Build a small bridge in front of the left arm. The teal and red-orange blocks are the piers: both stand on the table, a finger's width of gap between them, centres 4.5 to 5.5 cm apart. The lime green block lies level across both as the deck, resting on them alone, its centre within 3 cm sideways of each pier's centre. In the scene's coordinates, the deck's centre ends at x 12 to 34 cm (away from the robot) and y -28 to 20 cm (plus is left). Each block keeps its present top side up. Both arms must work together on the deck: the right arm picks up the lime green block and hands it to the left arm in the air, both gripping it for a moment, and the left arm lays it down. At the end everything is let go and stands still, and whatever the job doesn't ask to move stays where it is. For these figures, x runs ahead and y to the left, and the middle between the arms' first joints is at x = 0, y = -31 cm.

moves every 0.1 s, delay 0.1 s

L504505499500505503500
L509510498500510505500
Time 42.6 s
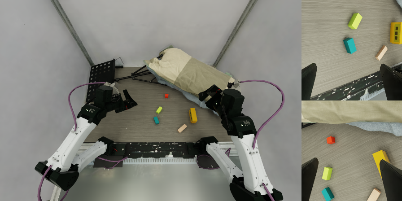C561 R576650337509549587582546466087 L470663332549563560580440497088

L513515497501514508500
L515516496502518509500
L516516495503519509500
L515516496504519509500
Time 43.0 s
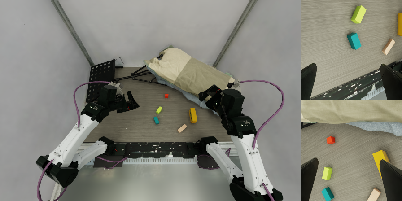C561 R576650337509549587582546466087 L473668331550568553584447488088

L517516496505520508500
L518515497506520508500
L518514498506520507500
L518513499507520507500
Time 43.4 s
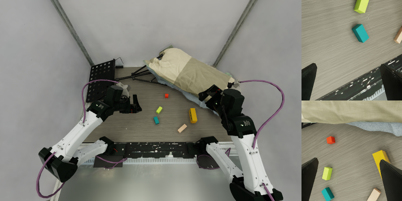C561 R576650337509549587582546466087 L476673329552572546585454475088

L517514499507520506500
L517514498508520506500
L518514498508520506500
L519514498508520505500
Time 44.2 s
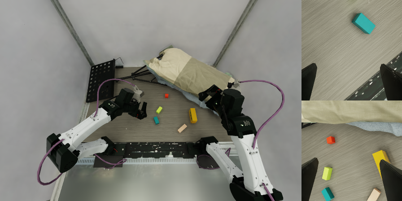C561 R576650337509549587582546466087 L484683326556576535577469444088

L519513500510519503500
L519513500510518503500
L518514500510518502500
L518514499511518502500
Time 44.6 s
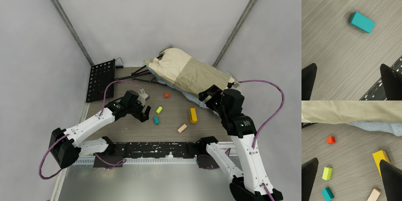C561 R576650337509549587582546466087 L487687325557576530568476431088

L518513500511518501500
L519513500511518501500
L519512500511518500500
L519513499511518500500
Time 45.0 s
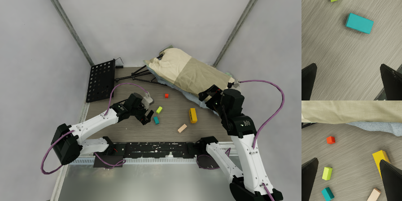C561 R576650337509549587582546466087 L491692324559576527558483420088

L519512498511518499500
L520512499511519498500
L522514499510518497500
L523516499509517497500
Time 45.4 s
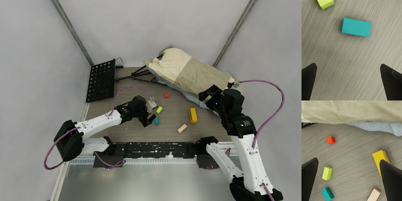C561 R576650337509549587582546466087 L494698323562575524544492411088

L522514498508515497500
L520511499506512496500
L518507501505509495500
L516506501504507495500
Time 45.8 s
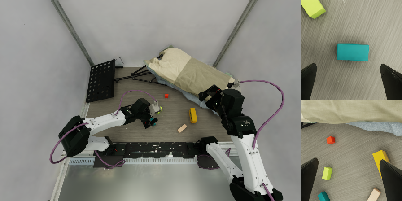C561 R576650337509549587582546466087 L498704323564574522536497407088

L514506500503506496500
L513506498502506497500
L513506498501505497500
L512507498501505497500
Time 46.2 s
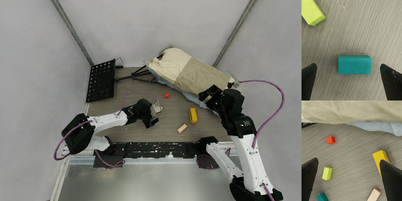C561 R576650337509549587582546466087 L500706324564573522534498406088

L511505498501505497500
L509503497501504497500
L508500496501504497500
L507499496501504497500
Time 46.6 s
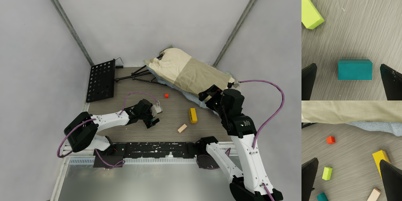C561 R576650337509549587582546466087 L501708325565573522534498406088

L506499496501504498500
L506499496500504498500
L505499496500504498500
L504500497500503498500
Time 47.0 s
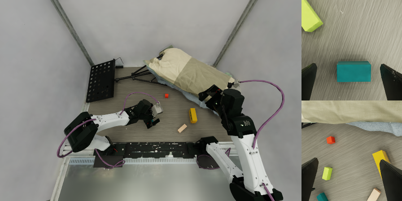C561 R576650337509549587582546466087 L502707324566572521532498405088

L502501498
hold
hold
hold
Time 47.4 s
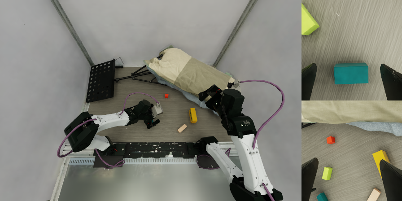C561 R576650337509549587582546466087 L502707324568571520530498405088

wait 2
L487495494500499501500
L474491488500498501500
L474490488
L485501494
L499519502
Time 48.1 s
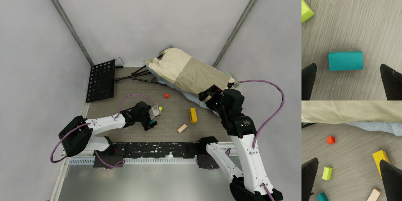C561 R576650337509549587582546466087 L498706320568571520530498405088

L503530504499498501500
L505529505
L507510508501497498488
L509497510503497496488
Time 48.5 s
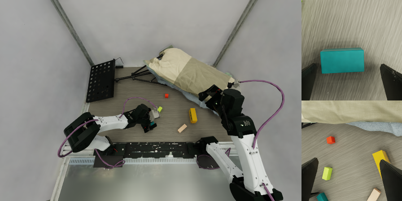C561 R576650337509549587582546466087 L497716319565574518530496405086

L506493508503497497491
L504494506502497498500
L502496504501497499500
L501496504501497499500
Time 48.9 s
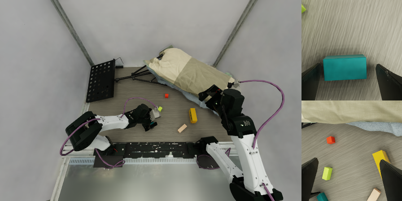C561 R576650337509549587582546466087 L499715320567572519530498405076

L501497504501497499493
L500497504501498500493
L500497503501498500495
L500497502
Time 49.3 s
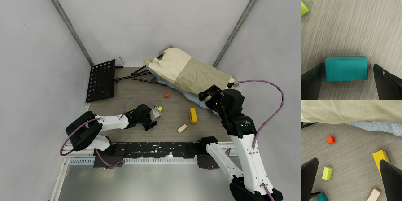C561 R576650337509549587582546466087 L499715321567572520531498405069

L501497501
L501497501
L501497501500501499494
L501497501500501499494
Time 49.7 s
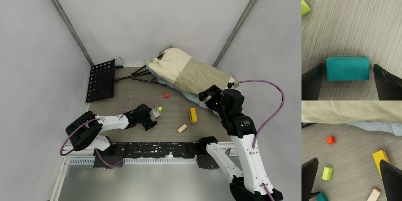C561 R576650337509549587582546466087 L499715321566572521533498405069

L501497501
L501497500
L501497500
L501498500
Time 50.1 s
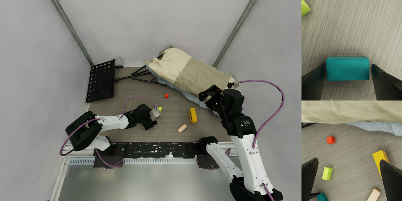C561 R576650337509549587582546466087 L499715321566572521533498405064

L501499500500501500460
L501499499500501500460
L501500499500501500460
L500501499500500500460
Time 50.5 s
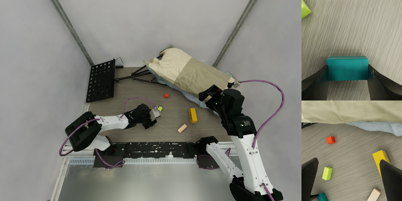C561 R576650337509549587582546466087 L499714321567571521532498405050

L500500500500500500460
L500500500500500500460
L500481501
L500461500
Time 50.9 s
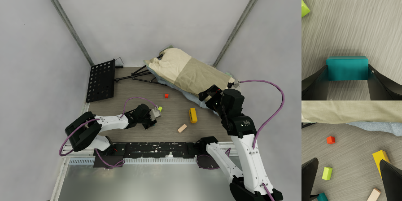C561 R576650337509549587582546466087 L499714321567572521532498405050

L497455510500493500490
L492459518500485499490
L483484522498478502490
L474505525495472505490
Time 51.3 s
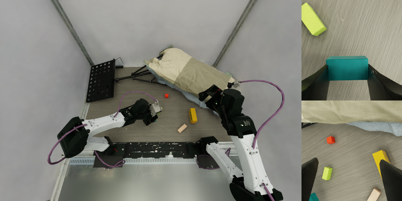C561 R576650337509549587582546466087 L501699324570567526535499406050

L473511529495469505490
L476508533497468504490
L478507535499468503490
L480506537499467502490
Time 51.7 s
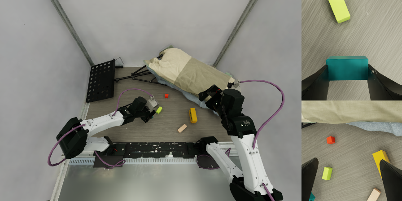C561 R576650337509549587582546466087 L496700331560570539557498418050

L480507537499467502490
L480505538500467501490
L480505539501466501490
L479505538501466501490
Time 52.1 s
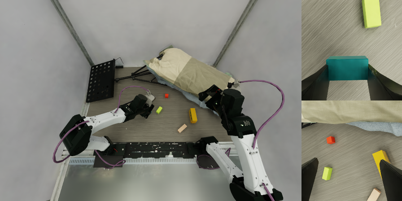C561 R576650337509549587582546466087 L492701339547572551576497435050

L481513534501470501490
L483519528502475500490
L485523522502480500490
L487521518503484500490
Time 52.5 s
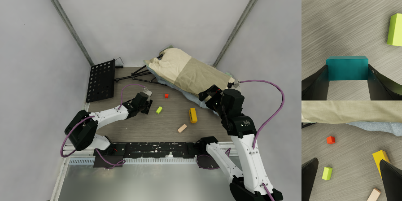C561 R576650337509549587582546466087 L489703347534572560588497453050

L488517514502487500490
L488519509502490501490
L488520506501492502490
L488522504501493502490
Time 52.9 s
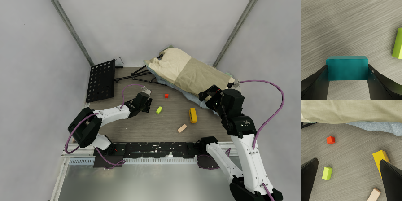C561 R576650337509549587582546466087 L490705351532570564591496459050

L488524503500493503490
L488523503501493502490
L488522503501493502490
L488519502501494502490
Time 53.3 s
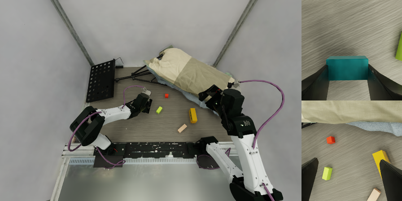C561 R576650337509549587582546466087 L489709351531570564592496460050

L488516503501494502490
L489513503501494502490
L488513502500494503490
L487514501500494503490
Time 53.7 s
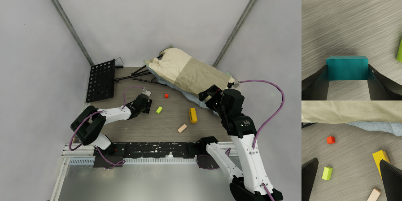C561 R576650337509549587582546466087 L490709351532569565592495460050

L487514501499494503490
L488513501499495503490
L492508501500496502490
L497502502
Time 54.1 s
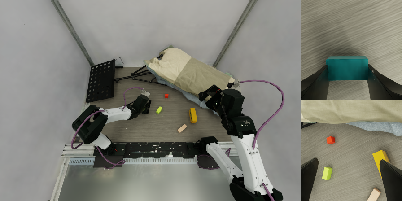C561 R576650337509549587582546466087 L487713351527571565593497464050

hold
L501498500
hold
hold
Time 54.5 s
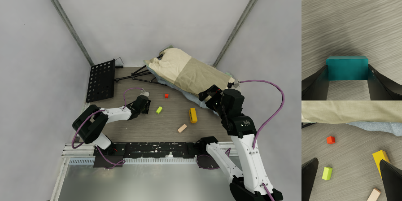C561 R576650337509549587582546466087 L486713352526570567594498466050

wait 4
L501502499499501501490
L501505499
L501506499
L501508499498501501490
L501507499
L501506500
L502503500499501501524
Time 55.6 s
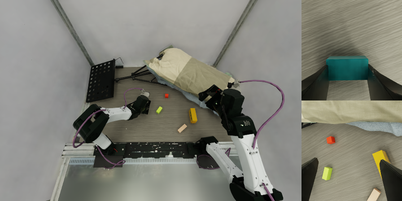C561 R576650337509549587582546466087 L486714352525571566594498466050

L502503500499501500524
L502503500499501500523
L502502500
L502502500
